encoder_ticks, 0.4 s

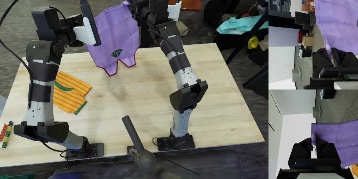R joints 16 109 127 -24 -11 90, 554 -47 464, 89 45 -11, -11 -4 -99, 11. L joints -8 91 114 -45 14 80, 451 146 441, 87 -35 -35, -41 -11 -91, 12. Camera -112 -20 851, 48 -3 -87, -8 -100 -1
2225,3292,3495,1772,1919,3067,11,1958,3078,3350,1534,2203,2963,12

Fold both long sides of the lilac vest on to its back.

2177,3245,3523,1585,1840,3014,0,1824,2939,3212,1601,2014,2901,0
